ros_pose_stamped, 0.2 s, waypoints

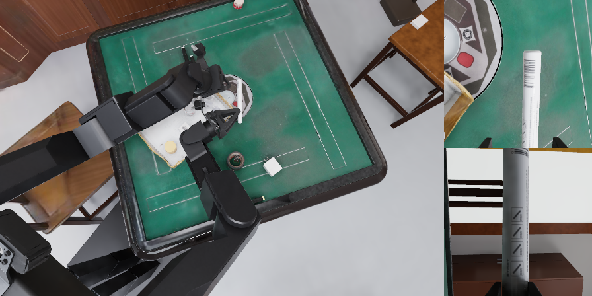R 575 -45 137, 92 -37 10, -8 7 99, 14. L 598 25 196, 54 -31 -78, 49 -64 59, 33. Camera 292 -211 926, 20 16 -97, 60 -80 -1
right_pose: {position: {x: 0.5753, y: -0.0447, z: 0.1365}, orientation: {x: 0.549, y: 0.386, z: 0.402, w: 0.623}}
right_gripper: {position: 0.0140}
left_pose: {position: {x: 0.5976, y: 0.0249, z: 0.1959}, orientation: {x: 0.881, y: 0.340, z: 0.206, w: 0.256}}
left_gripper: {position: 0.0332}

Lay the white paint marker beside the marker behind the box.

right_pose: {position: {x: 0.5754, y: -0.0446, z: 0.1366}, orientation: {x: 0.548, y: 0.386, z: 0.402, w: 0.623}}
right_gripper: {position: 0.0085}
left_pose: {position: {x: 0.5992, y: 0.0117, z: 0.1949}, orientation: {x: 0.882, y: 0.337, z: 0.203, w: 0.261}}
left_gripper: {position: 0.0340}
